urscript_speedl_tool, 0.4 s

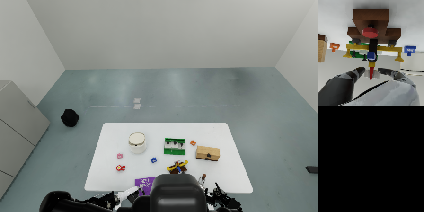R 119 1069 374, -17 48 86, -97 8 -24, 23, tips -25 136 200, -32 176 214, -39 127 163, -60 130 156, -81 134 150. L -128 1062 217, 88 36 -31, 18 35 92, 38, tips 28 109 189, 30 184 200, 37 127 148, 58 132 141, 79 136 135. Camera 1126, -2 73 68, 100 3 0

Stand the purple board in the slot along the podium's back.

speedl(in_tool([0.000, 0.000, 0.000, 0.00, 0.00, 0.00]), a=5) # right
rq_move(180) # right
set_thumb([0.000, 0.000, 0.000]) # right
set_index([0.000, 0.000, 0.000]) # right
set_middle([0.000, 0.000, 0.000]) # right
set_ring([0.000, 0.000, 0.000]) # right
set_little([0.000, 0.000, 0.000]) # right
speedl(in_tool([0.024, -0.015, -0.002, -0.15, -0.45, -0.53]), a=5) # left
rq_move(161) # left
set_thumb([0.000, 0.003, 0.000]) # left
set_index([0.000, -0.003, 0.000]) # left
set_middle([0.000, 0.000, 0.000]) # left
set_ring([0.000, 0.000, 0.000]) # left
set_little([0.000, 0.000, 0.000]) # left
